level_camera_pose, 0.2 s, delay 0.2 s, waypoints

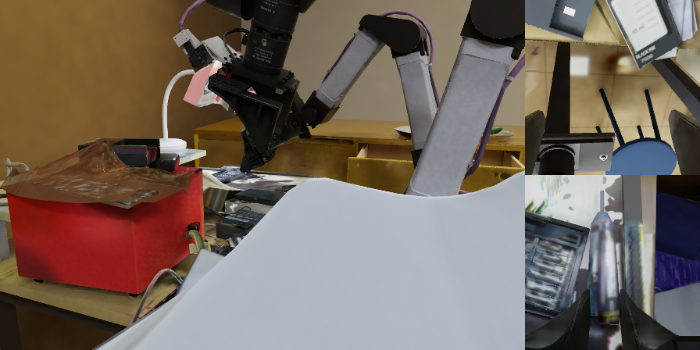R -48 254 1123, -81 48 34, 30 -15 94, 19. L 7 97 646, -27 93 24, 27 -17 95, 86. Camera 321, 0 24 97, 100 0 0
R488563531419548534530485594019 L502524411473593524527483595086

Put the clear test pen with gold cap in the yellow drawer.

R495554528419548534530485594000 L502524411473593525527483595087
